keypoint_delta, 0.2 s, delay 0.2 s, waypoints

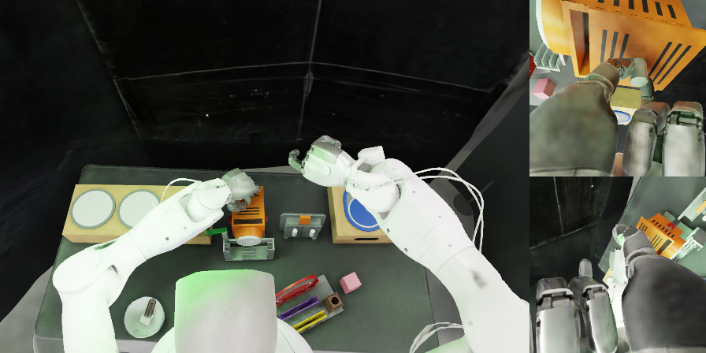R 123 782 481, -13 63 76, 88 42 -21, 46, tips -52 -67 200, -49 -123 200, -26 -78 97, -6 -80 91, 13 -87 80. L -30 1059 491, 9 99 14, 51 -17 85, 16, tips -43 83 193, -43 109 193, -25 78 97, -4 81 92, 15 85 82. Camera 1220, 2 88 48, 100 -2 0

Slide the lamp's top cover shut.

R500500500497499501505502499t500500500i500501500 L500500493492502487509497514i500500500
